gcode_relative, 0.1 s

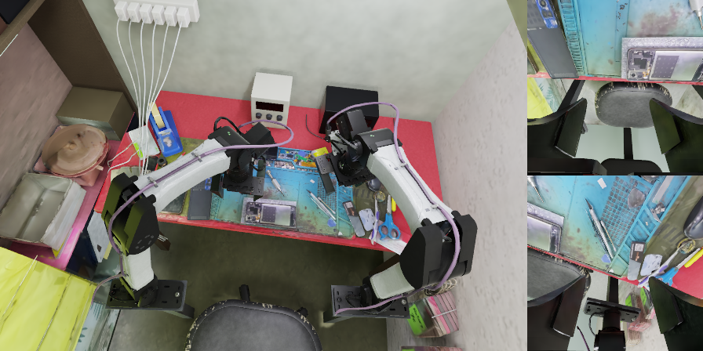R 285 -225 143, 24 8 -97, 34 -94 0, 86. L 257 66 124, 17 2 -98, -7 -100 -3, 87. Camera -115 -6 919, 48 0 -88, 3 -100 1

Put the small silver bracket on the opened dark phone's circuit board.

T1 G91 G1 X0.0 Y0.0 Z0.0 A0.0 B0.0 C0.0 S86.8
T2 G91 G1 X0.3 Y-0.1 Z0.9 A0.1 B-0.3 C0.0 S86.9
